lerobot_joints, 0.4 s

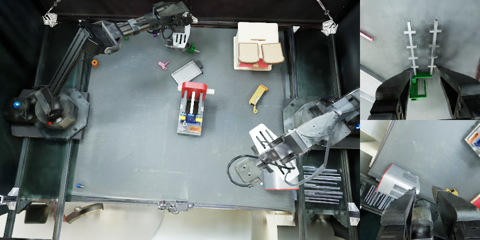R joints 34 -14 11 -1 86 1, -169 -220 259, -4 9 -100, 82 57 2, 24. L joints 36 49 -33 0 74 -141, 320 15 13, -1 0 -100, 100 -7 -1, 34. Camera -277 1 1035, 26 2 -97, 4 -100 -1
{"right_j1.pos": 33.8, "right_j2.pos": -14.4, "right_j3.pos": 11.4, "right_j4.pos": -1.0, "right_j5.pos": 86.4, "right_j6.pos": 0.5, "right_grip.pos": 39, "left_j1.pos": 36.4, "left_j2.pos": 48.6, "left_j3.pos": -33.0, "left_j4.pos": 0.1, "left_j5.pos": 74.4, "left_j6.pos": -141.3, "left_grip.pos": 55}

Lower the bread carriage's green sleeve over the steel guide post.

{"right_j1.pos": 37.2, "right_j2.pos": -9.3, "right_j3.pos": 4.0, "right_j4.pos": -27.3, "right_j5.pos": 79.4, "right_j6.pos": 5.1, "right_grip.pos": 39, "left_j1.pos": 34.4, "left_j2.pos": 38.8, "left_j3.pos": -33.7, "left_j4.pos": -5.8, "left_j5.pos": 84.0, "left_j6.pos": -135.4, "left_grip.pos": 0}
